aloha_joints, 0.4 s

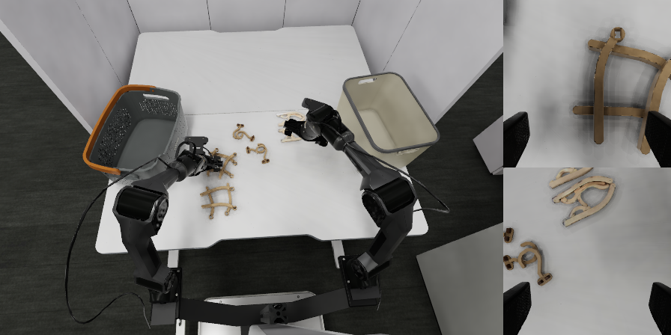R joints 23 105 -91 -12 61 50, 421 -169 209, 39 1 -92, -33 -93 -15, 91. L joints -19 106 -60 17 21 -30, 408 194 82, 47 -3 -88, -9 -100 -1, 91. Camera -117 46 993, 48 -3 -88, -6 -100 0
[-0.323, 1.848, -1.044, 0.302, 0.375, -0.530, 0.91, 0.396, 1.833, -1.592, -0.211, 1.060, 0.865, 0.91]

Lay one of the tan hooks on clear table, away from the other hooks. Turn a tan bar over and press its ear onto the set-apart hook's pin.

[-0.331, 1.871, -1.063, 0.321, 0.372, -0.552, 0.90, 0.459, 1.994, -1.695, -0.247, 1.035, 0.956, 0.90]
